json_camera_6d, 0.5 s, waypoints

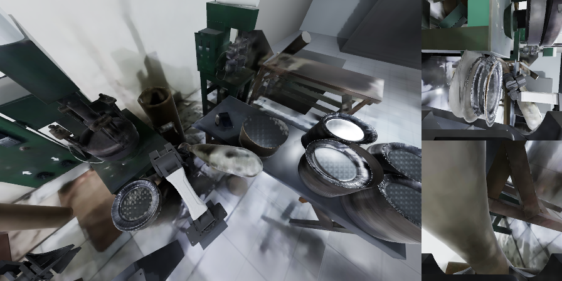R -173 64 843, 50 -58 65, 22 81 55, 49. L -553 440 475, 37 -54 76, 18 -76 -63, 51. Camera 674, 0 -57 -82
{"right": {"position": [-0.173, 0.064, 0.843], "rotation": [0.839, 0.135, -0.528, 0.216, 0.807, 0.550], "gripper": 0.049}, "left": {"position": [-0.553, 0.440, 0.475], "rotation": [-0.910, -0.371, 0.182, 0.182, -0.755, -0.629], "gripper": 0.051}}

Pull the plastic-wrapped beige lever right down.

{"right": {"position": [-0.106, 0.125, 0.875], "rotation": [0.785, 0.167, -0.596, 0.171, 0.867, 0.468], "gripper": 0.043}, "left": {"position": [-0.553, 0.440, 0.475], "rotation": [-0.910, -0.372, 0.181, 0.184, -0.756, -0.628], "gripper": 0.050}}
